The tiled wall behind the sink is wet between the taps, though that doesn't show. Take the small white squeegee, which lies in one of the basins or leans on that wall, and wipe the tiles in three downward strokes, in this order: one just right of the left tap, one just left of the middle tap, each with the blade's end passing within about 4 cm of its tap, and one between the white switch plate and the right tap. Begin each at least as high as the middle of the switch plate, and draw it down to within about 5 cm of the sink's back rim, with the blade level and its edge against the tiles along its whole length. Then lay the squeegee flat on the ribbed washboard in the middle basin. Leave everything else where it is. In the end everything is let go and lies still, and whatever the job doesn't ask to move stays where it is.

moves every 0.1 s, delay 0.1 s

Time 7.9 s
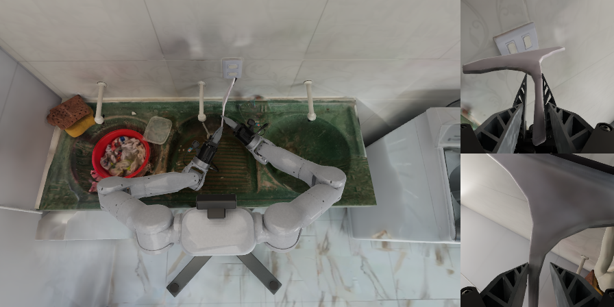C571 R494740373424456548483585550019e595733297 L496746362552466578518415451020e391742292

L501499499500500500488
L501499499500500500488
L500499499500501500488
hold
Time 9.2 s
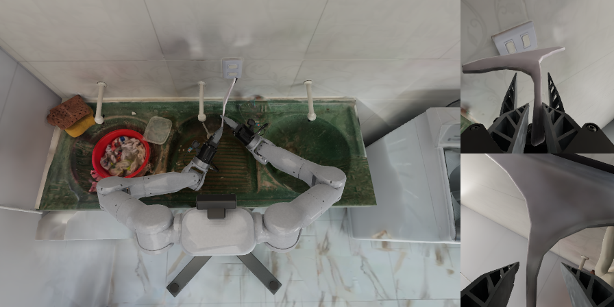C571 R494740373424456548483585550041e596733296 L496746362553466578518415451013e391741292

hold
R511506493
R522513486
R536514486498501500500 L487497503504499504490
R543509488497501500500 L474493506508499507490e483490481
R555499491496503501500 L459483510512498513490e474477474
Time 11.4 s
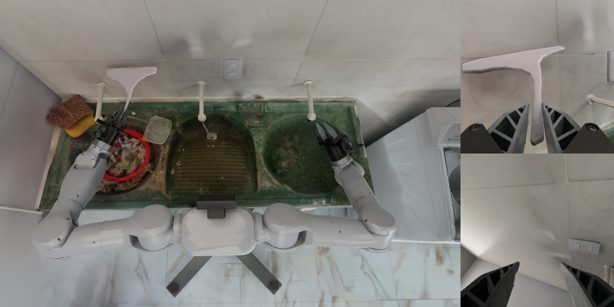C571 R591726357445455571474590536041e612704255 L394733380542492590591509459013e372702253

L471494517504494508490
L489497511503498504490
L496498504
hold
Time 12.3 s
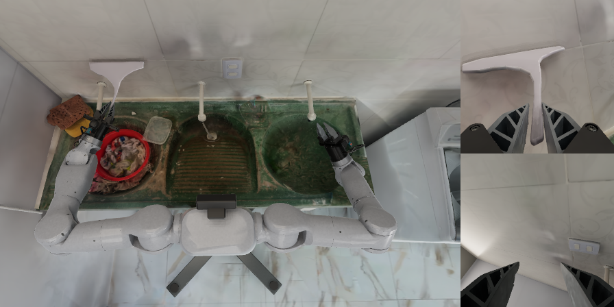C571 R591726357446456571474590536041e612703255 L383734387536494593592520466013e372704256

L500515507494498502490
L499518503495498502490
L500520500495499501490
L501529499494499501490
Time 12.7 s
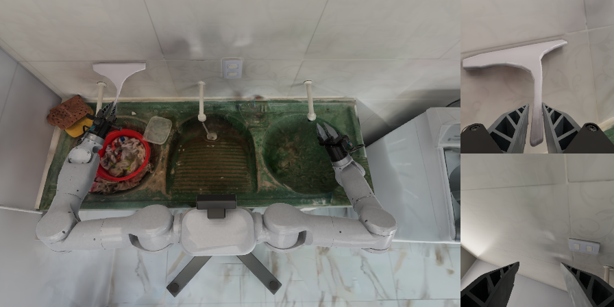C571 R591726357446456571474590536041e612703255 L383741388534502594592520467013e372705258

L500534499494499501490
L501540498494500501490
L500542498494500501490
L500543498494499501490
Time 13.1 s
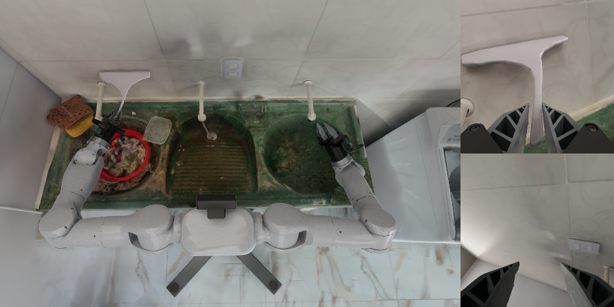C571 R591726357446456571474590536041e612703255 L383755387533510594592519466013e372708261

L500542498494499501490
L501542497493500500490
L501542498493499500490
L501542498493499501490
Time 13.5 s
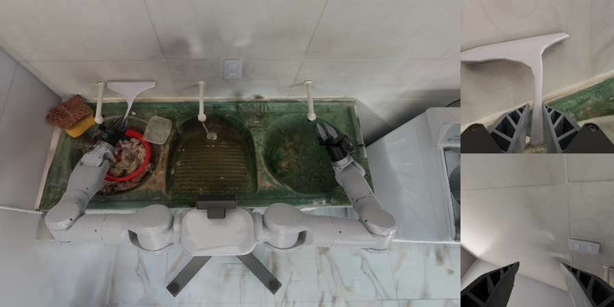C571 R591726357446456571474590536041e612703255 L383772387532518593592517466013e372712265

L501543497493500501490
L500541497492500501490
L500540497491499501490
L501528498491499501490
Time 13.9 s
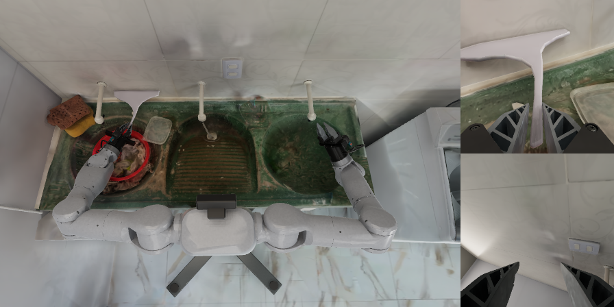C571 R591726357446456571474590536041e612703255 L383788386531529591592514464013e373716269

L501519497491500501490
L500506499496500500490
hold
hold
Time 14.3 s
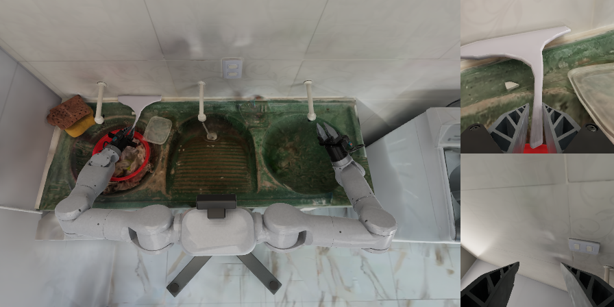C571 R591726357446456571474590536041e612703255 L383793385530536588592512463013e374717269

hold
L507486493501500500490
L515472486502500500490
L527457485504501499490
L536448488506501499490
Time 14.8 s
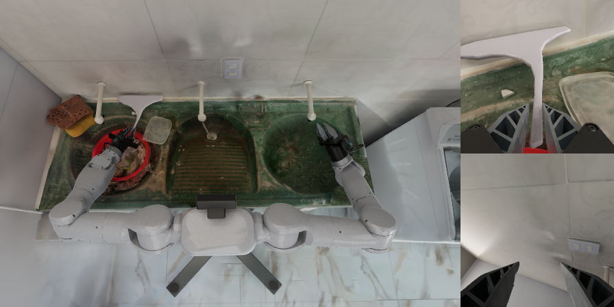C571 R591726357446456571474590536041e612703255 L387786381530535589592512464013e373712265

L541445493507501499490
L542445496506501499490
L542444499506500499490
L542443501507500499490
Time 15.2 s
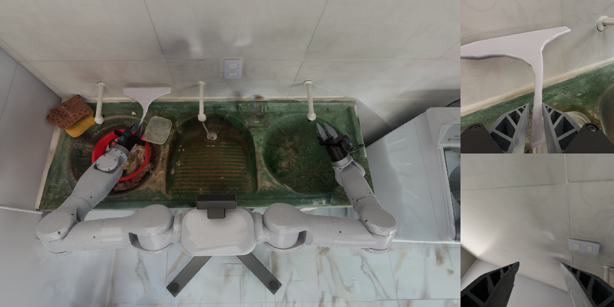C571 R591726357446456571474590536041e612703255 L405762379530526592593514466013e372704255

L542445503507501499490
L541446505506500499490
L536451506505500499490
L533456506505500499490
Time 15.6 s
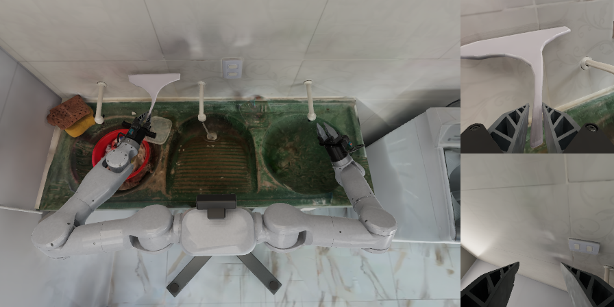C571 R591726357446456571474590536041e612703255 L419744381529520594593516467013e372702253

L526468508505499500490
L525476509504500500490
L514493511500501500490
L507504512
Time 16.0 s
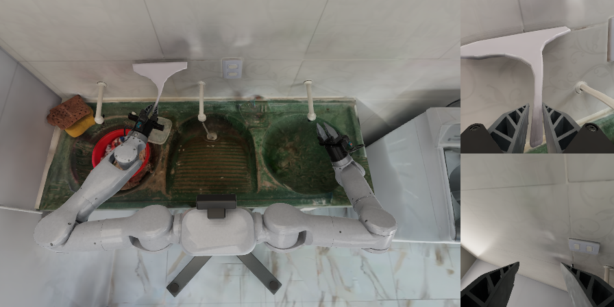C571 R591726357446456571474590536041e612703255 L429733385529515594593517469013e372704257

L500513510496499501490
L501517507493499502490
L501517503494499502490
L500517501496499501490
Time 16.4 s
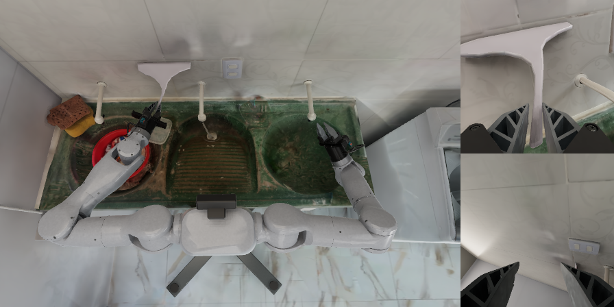C571 R591726357446456571474590536041e612703255 L429739388527523593593517469013e372707261

L500527499495499501490
L500535498494499501490
L500540497493500501490
L500541497493500501490
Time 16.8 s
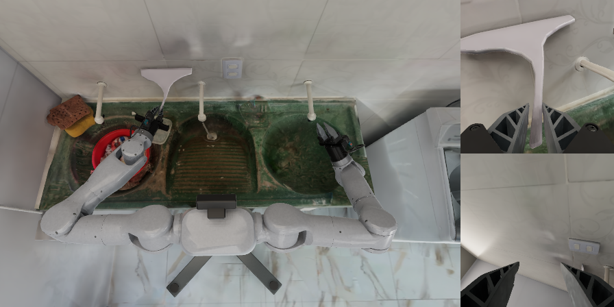C571 R591726357446456571474590536041e612703255 L429751387526530592594516468013e372709264

L500542498494500501490
L500543498494500501490
L500543497493499501490
L500542497493499501490
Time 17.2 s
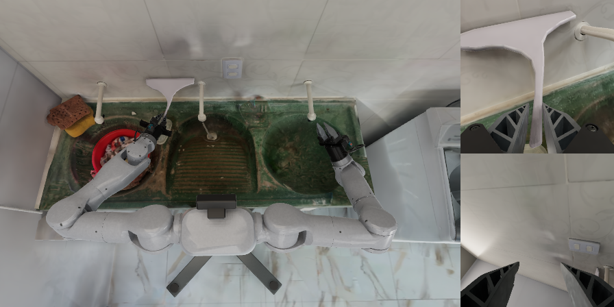C571 R591726357446456571474590536041e612703255 L429768386525538589594514467013e373713268

L501542497493500501490
L500543497493500501490
L500541497492500501490
L501540496491499501490
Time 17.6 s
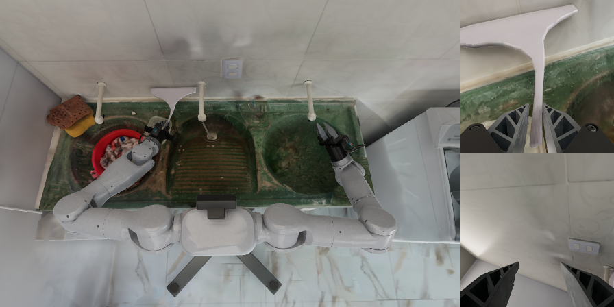C571 R591726357446456571474590536041e612703255 L429785385524548584593512466013e374717272

L501528497491499501490
L501519496491500501490
L500507500496500500490
L500500501
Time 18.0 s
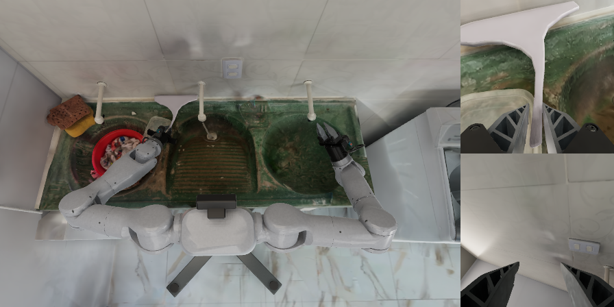C571 R591726357446456571474590536041e612703255 L429794384523557579594509466013e375720275

hold
hold
L500483493499498503490
L499467485497496506490
L503446481497494507490
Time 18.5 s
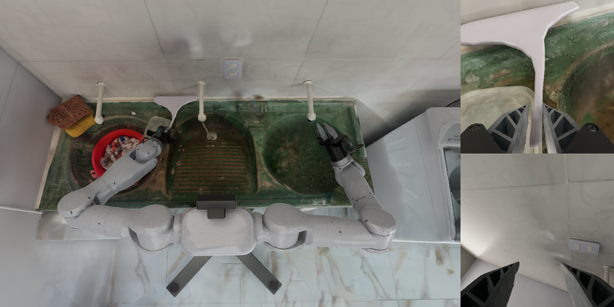C571 R591726357446456571474590536041e612703255 L428790382519560578594511468013e375718274

L504436480497493509490
L512430481499495507490
L515430482499496504490
L519433482
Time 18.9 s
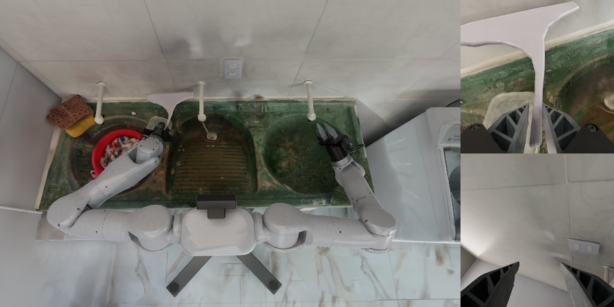C571 R591726357446456571474590536041e612703255 L431764371503568574596519478013e373711270

L522432485502500500490
L528436485502501497490
L536437487503503495490
L543443489504505494490
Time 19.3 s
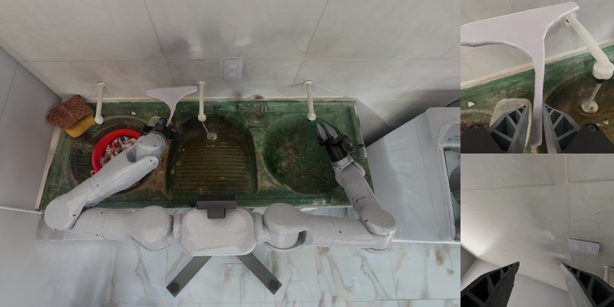C571 R591726357446456571474590536041e612703255 L442739364506568573596515478013e374708275

L548447492505507493490
L554456493505508493490
L558461496505508492490
L564471500505508493490
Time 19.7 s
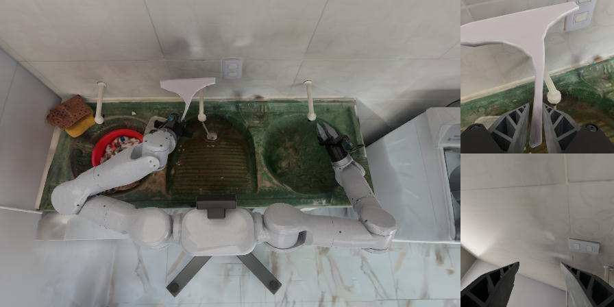C571 R591726357446456571474590536041e612703255 L460723361518563575595507471013e379706288

L566477503506507494490e530481547
L569489504506507495490e535479545
L566493508507506497490
L567503510506505499490
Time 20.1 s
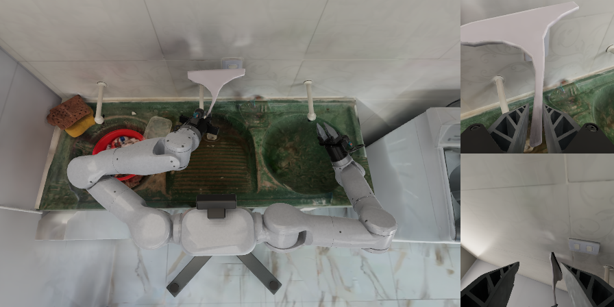C571 R591726357446456571474590536041e612703255 L490714364532553579593501462013e395700309

L567508513506503500490e554484539
L567515514505501501490e559480533
L564515517507499503490
L562520518506499503490
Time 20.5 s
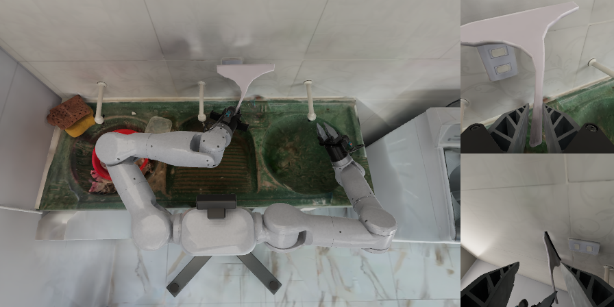C571 R591726357446456571474590536041e612703255 L513717370533546583592504462013e414696322

L561524519506498504490
L553526520505496505490e565490509
L548526519504496505490e561489502
L536518519505496505490
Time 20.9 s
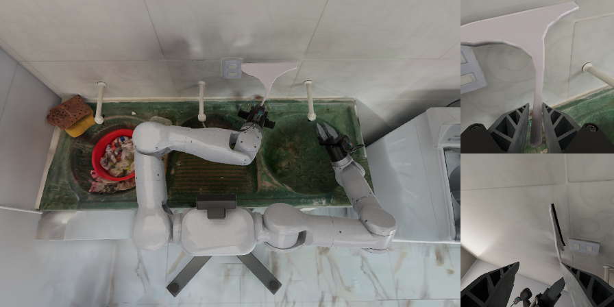C571 R591726357446456571474590536041e612703255 L536727378527540587594511466013e440695328

L528518516504497504490
L516517514501498502490
L506516512498499501490e512496498
L500515510496499502490e507493498
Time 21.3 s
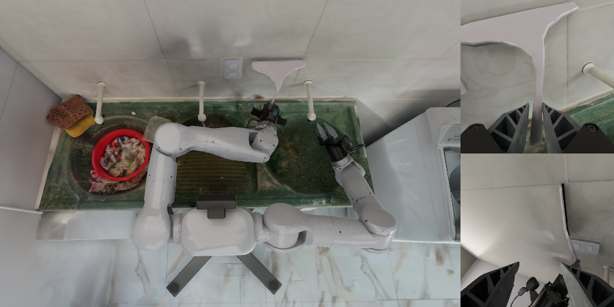C571 R591726357446456571474590536041e612703255 L546735385522540589594515470013e454696328

L499513509495499503490
L500517505495499502490
L499519502495498501490
L499527499494499501490
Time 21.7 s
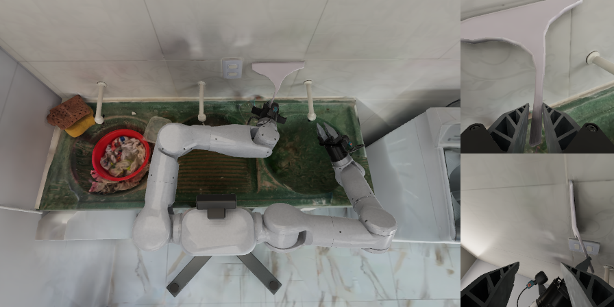C571 R591726357446456571474590536041e612703255 L546740387520546587594515470013e456696327

L499533499495500501490e505507500
L499540499495499502490e506510500
L499540499495499502490
L499543498494500501490
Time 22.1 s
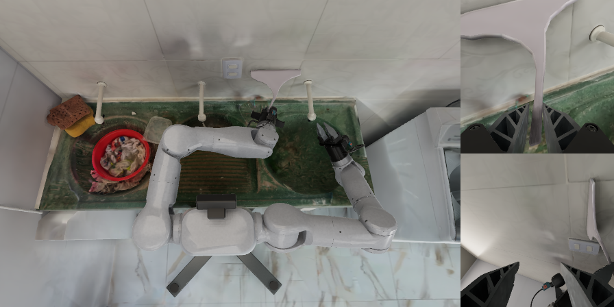C571 R591726357446456571474590536041e612703255 L546753386518552583594514470013e458700328

L499543498494500501490
L499543498495499502490
L499542498495499502490
L499543498494500501490
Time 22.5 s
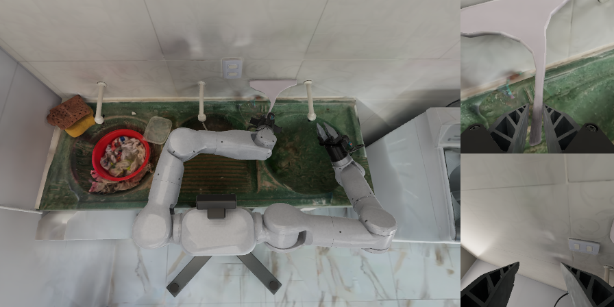C571 R591726357446456571474590536041e612703255 L546770386517559579594513469013e460707327

L499542498493500501490
L498541498493499502490
L499540497493499502490
L499532497492499501490e504521496
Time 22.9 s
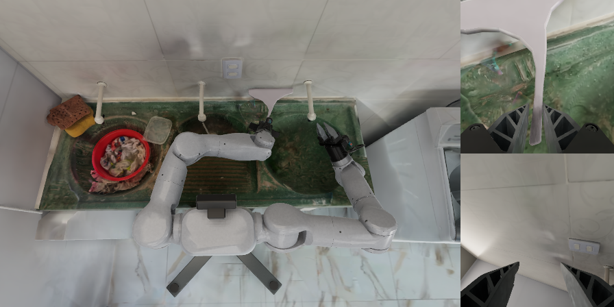C571 R591726357446456571474590536041e612703255 L546789385516568572594511468013e463716326

L499523497492499501490e501517497
L500511498495500500490
L499503500
L499500500
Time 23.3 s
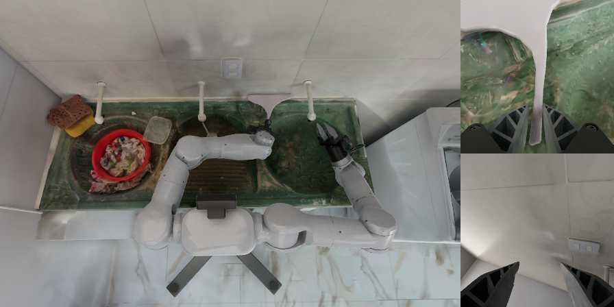C571 R591726357446456571474590536041e612703255 L546794384515573567594510468013e463720325

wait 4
L493496491501505499490
L486492482501511498490
L469493479500520498490
L456494478499526498490
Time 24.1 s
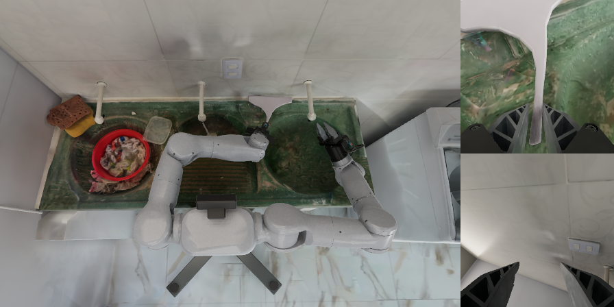C571 R591726357446456571474590536041e612703255 L543792378526572565589508456013e453717327

L442498477497526499490
L439500475496526499490
L436503474495524501490
L436505474494522502490
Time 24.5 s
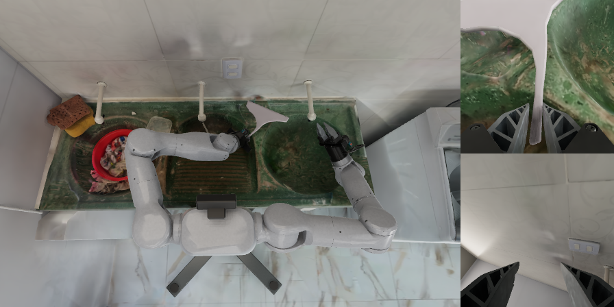C571 R591726357446456571474590536041e612703255 L522791367551573545564503423013e422707326

L438505473493520503490e446485472
L438505473493519505490e454487471
L441505472492517505490
L441505472492516505490
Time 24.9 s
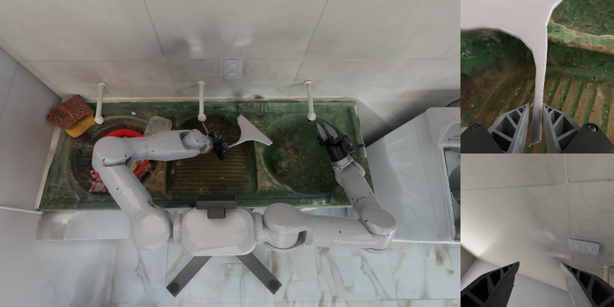C571 R591726357446456571474590536041e612703255 L495794352557580515533495406013e400699314

L442505471492515506490
L442505471491514507490
L447505472491513507490
L451506476492511506490
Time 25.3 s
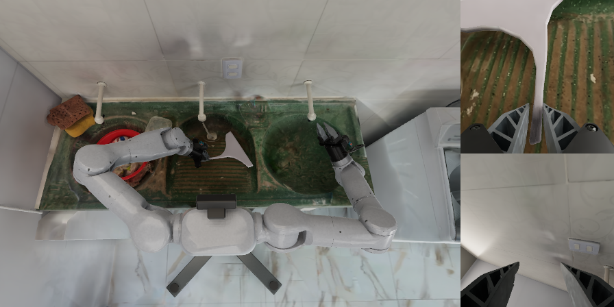C571 R591726357446456571474590536041e612703255 L472796339550586491511484402013e392694306

L461506481494509505490
L469507485495507504490
L482509490497504502490e496505496
L491512494e497508499
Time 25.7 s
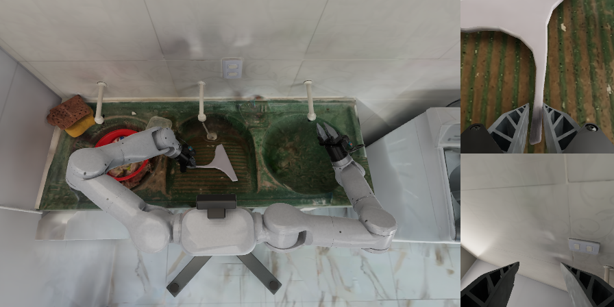C571 R591726357446456571474590536041e612703255 L459799332544588480501478403013e389693303

L497512495
L498512496
L499508498
L499503499
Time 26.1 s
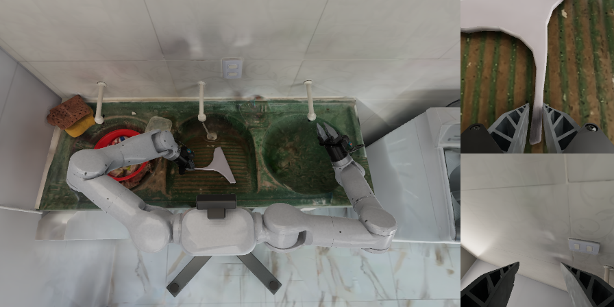C571 R591726357446456571474590536041e612703255 L459802331544587480501477403013e389695303

hold
hold
L500501500499501501520
L500501500499501501520
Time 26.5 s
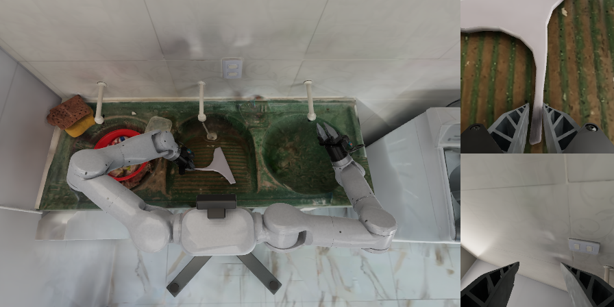C571 R591726357446456571474590536041e612703255 L459802331544588479501477403017e389695303

L500501499500500500514
hold
hold
hold
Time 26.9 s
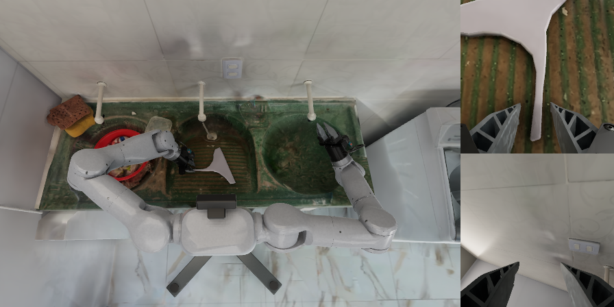C571 R591726357446456571474590536041e612703255 L459803331544588480501477403031e389695303

hold
L500488503
L500476506
L501463513
L502457515
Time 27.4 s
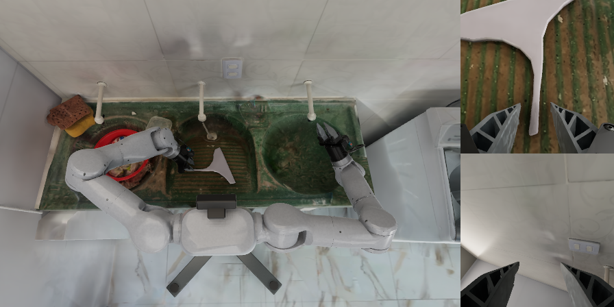C571 R591726357446456571474590536041e612703255 L458796332543588478500476403031e389692302

L503461516
L502468513
L500482508
L500493505
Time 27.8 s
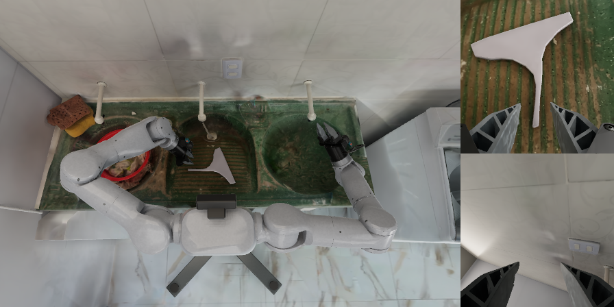C571 R591726357446456571474590536041e612703255 L459783336543587479500476403031e388687299

L500499502
hold
hold
hold
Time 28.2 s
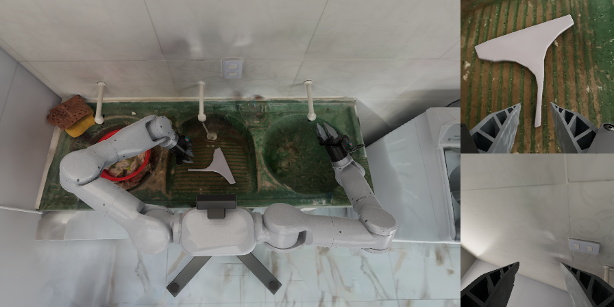C571 R591726357446456571474590536041e612703255 L459782337543588479500477403031e388687299

hold
hold
hold
hold
